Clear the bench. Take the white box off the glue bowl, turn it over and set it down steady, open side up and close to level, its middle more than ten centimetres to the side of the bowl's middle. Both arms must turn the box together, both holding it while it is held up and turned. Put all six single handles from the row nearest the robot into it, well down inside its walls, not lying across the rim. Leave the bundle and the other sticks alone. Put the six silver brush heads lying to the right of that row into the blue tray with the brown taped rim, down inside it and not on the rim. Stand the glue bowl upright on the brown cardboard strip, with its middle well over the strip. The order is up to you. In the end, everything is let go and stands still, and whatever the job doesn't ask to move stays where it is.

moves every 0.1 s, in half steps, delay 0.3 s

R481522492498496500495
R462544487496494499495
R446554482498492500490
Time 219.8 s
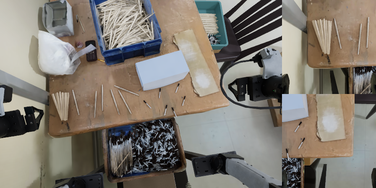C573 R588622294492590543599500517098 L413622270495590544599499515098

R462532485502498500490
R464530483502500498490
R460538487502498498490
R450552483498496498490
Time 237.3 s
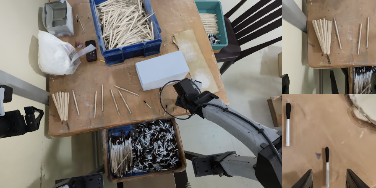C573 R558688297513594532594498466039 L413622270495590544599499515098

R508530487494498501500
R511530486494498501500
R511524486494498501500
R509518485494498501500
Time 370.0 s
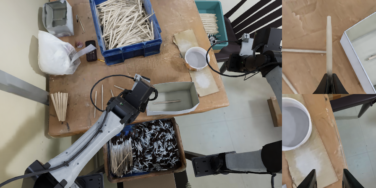C573 R601654329505589544599501488031 L501667298510587548593509464006

L588452508509564494500
L588452508509564494500
L585456503509564496500
L585458501509564496500
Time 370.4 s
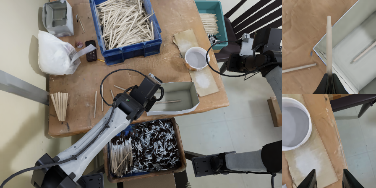C573 R601654329505589544599501488031 L510667299521588544580511440006

L586460499507564493500
L584462499507564493500
L581466501507564493500
L582470499510564492500
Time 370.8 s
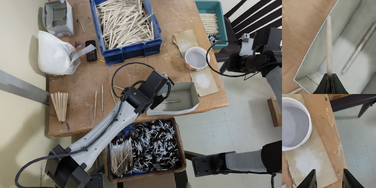C573 R601654329505589544599501488031 L520667300530588536560512421006

L580478498510566492500
L574482495510566492500
L572500495508552489500
L568514494508540489500
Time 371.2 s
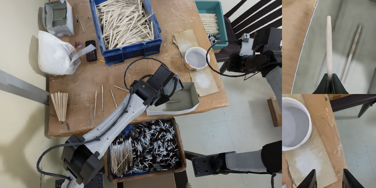C573 R601654329505589544599501488031 L529670302537589526537512408006

L562516493508528489500
L549510497508520487500
L536498501506514487500
L525498496504512489500
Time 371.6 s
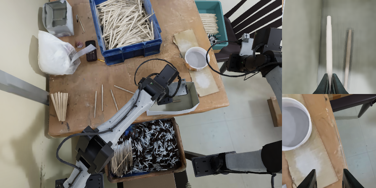C573 R601654329505589544599501488031 L537679301540590518517512402006

L520506493502510490500
L518508491501510492500
L518502491499508492500
L518496493501508492500
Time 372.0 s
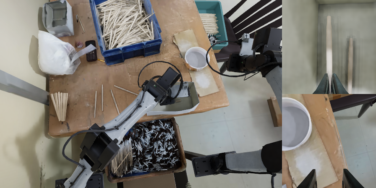C573 R601654329505589544599501488031 L540683302543588519513514402006

L520492493501508492500
L520494493501508492500
L520494493501508492500
L520490493501508492500
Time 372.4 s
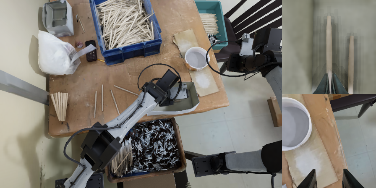C573 R601654329505589544599501488031 L540688302543588518513514402006

L520482493501508492500
L520478493502508490500
L520478493502508490500
L518478493501508492500
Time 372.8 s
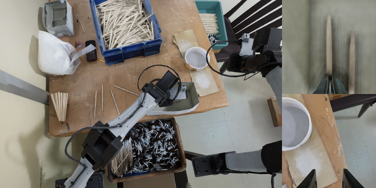C573 R601654329505589544599501488031 L540690302543589518513514402006

L518476493501508492500
L518476493501508492500
L518476493501508492500
L518476493501508492500
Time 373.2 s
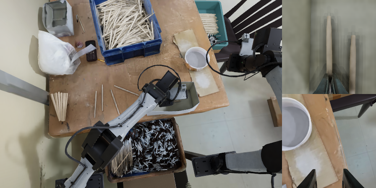C573 R601654329505589544599501488031 L540690302543588518513514402006

L516476493501508492500
L516476493501508494500
L513478494501506494500
L513478498503504494500
L511478498503504494500
L511478498503504494500
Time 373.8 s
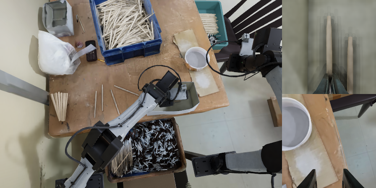C573 R601654329505589545599501488031 L541690302545588517511513402006

L510478500503504494500
L510478500
L510478500
L510478500
L510478500
L510478500
L510478500
L508478499
L508478499
L508480499
L508460501501486494535
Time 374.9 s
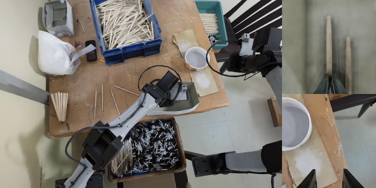C573 R601654329505589545599501487031 L541690301545588516510513401006

L508440501501470494535
L506422503501456492518
L503402507503446492500
L498386512504442491500
L495376517506438489500
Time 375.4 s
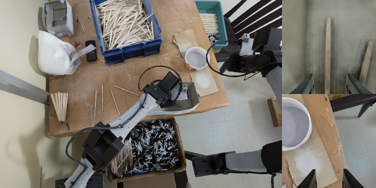C573 R601654329505589545599501487031 L542690300544588517516512402040

L498372522508438487500
L498366524511438486500
L492364523513438486500
L484364521513436486500
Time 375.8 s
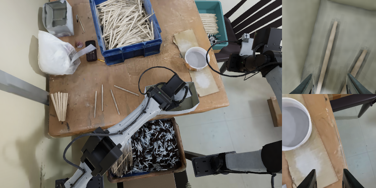C573 R601654329505589545599501487031 L542684299538589524539508408040

L472370521515436484500
L464376520515436484500
L450388517513436484500
L443400514513436486500
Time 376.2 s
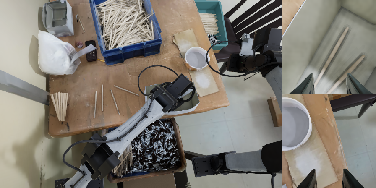C573 R601654329505589545599501487031 L541675299529590533562508422040

L437414511513436486500
L428432507510438490500
L424446504510438492500
L424450504508438491500
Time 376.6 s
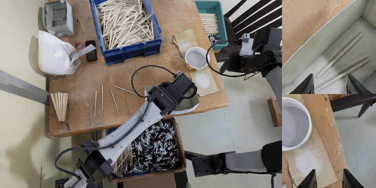C573 R601654329505589545599501487031 L535666300522588542581507442040

L424450504510436492500
L424448506510436490500
L419446508512436490500
L417446511512436490500
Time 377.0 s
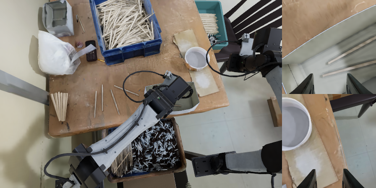C573 R601654329505589545599501487031 L526665298511589545594506465040

L414446513512436492500
L417448511512436492500
L417450509514436490500
L419448510516436491500
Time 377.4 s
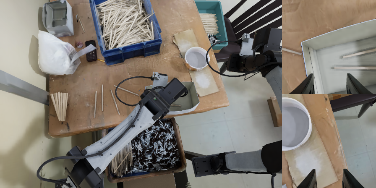C573 R601654329505589545599501487031 L517665297499589545600505492040

L407448507516448493500
L399450508516458493500
L407450507515470495500
L411448508517480495500
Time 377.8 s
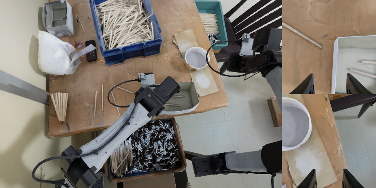C573 R601654329505589545599501487031 L507665297487590542598505519040

L408454505515488497500
L398458502513492498500
L424460504512496500500
L433478500510500500500
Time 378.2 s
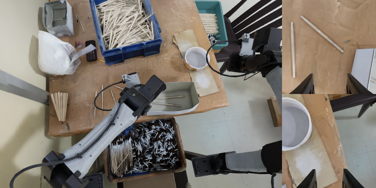C573 R601654329505589545599501487031 L493664296483590541595503532040

L433498498508502499500
L416510495
L433522498506500501500
L457536500506500501500
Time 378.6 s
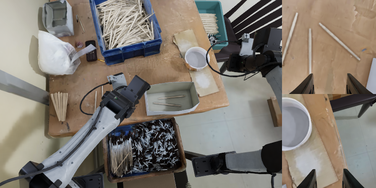C573 R601654329505589545599501487031 L482664296483588543594501535040

L474552499
L478530500
L482534501
L487540506
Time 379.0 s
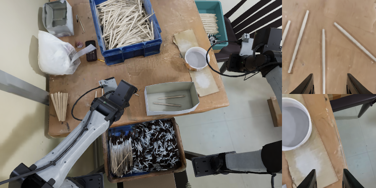C573 R601654329505589545599501487031 L474673296483588544594500535040

L485550503
L484550499
L486536501
L485526503
